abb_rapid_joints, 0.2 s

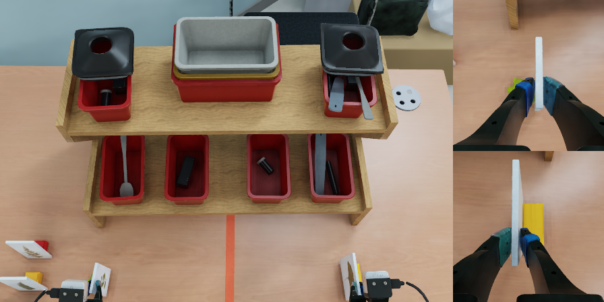R joints -44 21 16 100 23 13 -12, 172 -266 98, 73 4 -69, 5 -100 -1, 5. L joints 42 -13 -22 92 -12 -23 -2, 178 270 93, 82 -5 -56, -6 -100 -1, 5. Camera 25 -3 1019, 45 0 -90, 0 -100 0
T_ROB_R: MoveAbsJ [-44.0,20.6,15.6,100.5,22.9,13.4,-12.3], vmax, fine, tool0;
T_ROB_R: g_MoveTo 5.0;
T_ROB_L: MoveAbsJ [41.6,-12.8,-22.4,92.3,-12.3,-23.2,-1.9], vmax, fine, tool0;
T_ROB_L: g_MoveTo 4.8;

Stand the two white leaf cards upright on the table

T_ROB_R: MoveAbsJ [-41.9,20.2,14.2,97.0,21.6,13.2,-10.0], vmax, fine, tool0;
T_ROB_R: g_MoveTo 41.9;
T_ROB_L: MoveAbsJ [39.7,-12.8,-21.5,88.5,-11.2,-23.1,-4.0], vmax, fine, tool0;
T_ROB_L: g_MoveTo 41.9;
